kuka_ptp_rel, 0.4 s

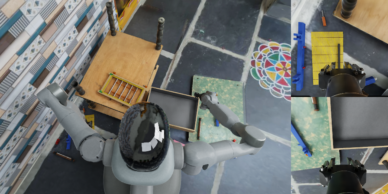R joints -5 22 -56 88 -74 20 -26, 538 -403 211, 50 1 -87, 13 99 8, 41. L joints 149 39 -28 -93 -143 -4 0, 205 469 83, 0 0 -100, 22 -98 0, 32. Camera -41 0 1533, 36 2 -93, 9 -100 2

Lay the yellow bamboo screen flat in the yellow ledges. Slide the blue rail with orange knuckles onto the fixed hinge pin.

R: PTP_REL {A1 -1.24, A2 -1.37, A3 -1.75, A4 -3.07, A5 -5.56, A6 -1.67, A7 4.08}
R: GRIP(42.3)
L: PTP_REL {A1 -0.01, A2 -0.08, A3 -0.08, A4 -0.03, A5 0.10, A6 0.06, A7 -0.09}
L: GRIP(32.8)
